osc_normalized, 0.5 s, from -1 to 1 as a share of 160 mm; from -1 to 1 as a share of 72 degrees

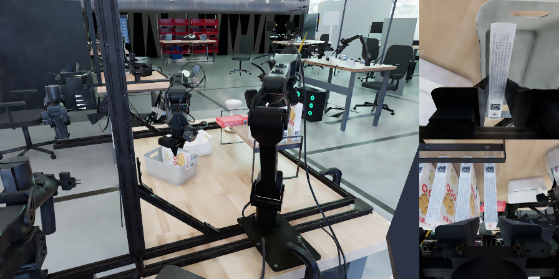R 133 -193 298, 7 73 -68, -100 9 0, 33. L -137 10 79, -6 5 -100, -82 -58 2, 21. Camera -385 -1024 572, 33 87 -38, 94 -35 0

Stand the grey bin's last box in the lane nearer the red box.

[-0.005, -0.050, 0.094, 0.004, 0.000, -0.003, 0.15, 0.239, 0.008, 0.642, -0.311, 0.073, -0.055, 0.58]
